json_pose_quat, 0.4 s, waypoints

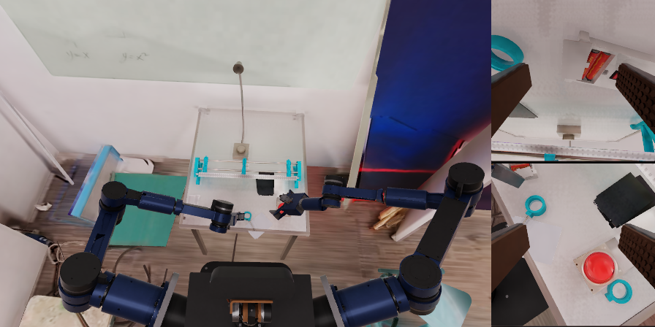R 402 -120 123, 31 48 -82, 84 -54 0, 75. L 392 79 34, 49 -8 -87, 8 100 -5, 74. Camera -89 18 1334, 50 0 -87, 1 -100 1
{"right": {"position": [0.402, -0.120, 0.123], "rotation": [0.142, -0.838, -0.456, -0.264], "gripper": 0.075}, "left": {"position": [0.392, 0.079, 0.034], "rotation": [0.253, 0.032, 0.966, -0.033], "gripper": 0.074}}

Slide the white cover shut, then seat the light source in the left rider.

{"left": {"position": [0.387, 0.079, 0.103], "rotation": [0.254, 0.038, 0.966, -0.031], "gripper": 0.075}}
